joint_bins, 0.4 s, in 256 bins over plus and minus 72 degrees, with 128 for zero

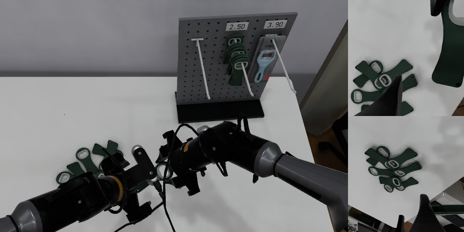R joints 46 102 -71 21 40 93, 261 33 205, 10 47 -88, -86 -40 -31, 45. L joints -47 78 -40 19 30 0, 231 107 188, 39 -23 -89, -83 -51 -23, 98. Camera 7 23 844, 53 -1 -84, -1 -100 1

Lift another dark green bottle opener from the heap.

120 109 132 90 133 89 81 142 139 120 119 133 71 255
